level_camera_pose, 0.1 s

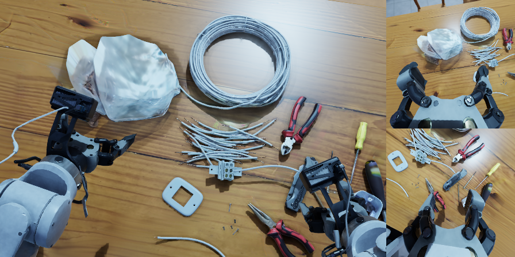R 244 885 174, -20 79 58, 92 -6 39, 73. L -173 821 302, 26 58 77, 94 1 -33, 120. Camera 1029, 0 94 34, 100 0 0
R561721294480579558592494539073 L457705325526558577594501467120

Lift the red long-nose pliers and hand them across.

R557726290476585547586496550073
